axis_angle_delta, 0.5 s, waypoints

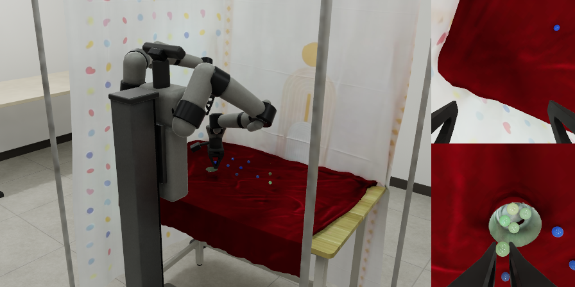R 338 47 53, -1 -1 -100, 72 69 -1, 12. L 532 258 228, 1 1 -100, -82 -57 -1, 89. Camera -1074 -1114 825, 73 60 -34, 64 -77 0

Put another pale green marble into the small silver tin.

right position: -0.3 0.6 -0.4; rotation: 0.59 -0.81 0.00 0.9; gripper: 1.0
left position: 0.0 0.0 0.0; rotation: 0.76 0.52 0.39 0.1
